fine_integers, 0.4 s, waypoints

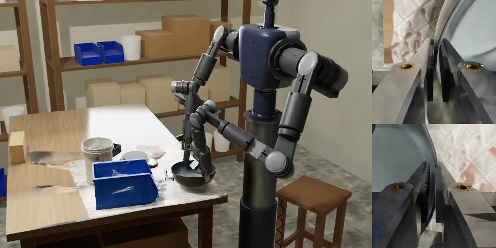R 369 -17 65, 19 30 -93, 1 -95 -31, 5. L 349 172 77, -27 -36 -89, 25 -92 29, 5. Camera 973 1687 908, -31 -89 -34, -94 33 0
36910,-1651,6486,-28175,306,-2754,476,34941,17206,7711,27529,2922,-4520,526

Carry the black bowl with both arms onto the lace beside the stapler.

36757,-1139,5389,-28221,182,-2818,0,34734,17728,6519,27569,2978,-4448,0
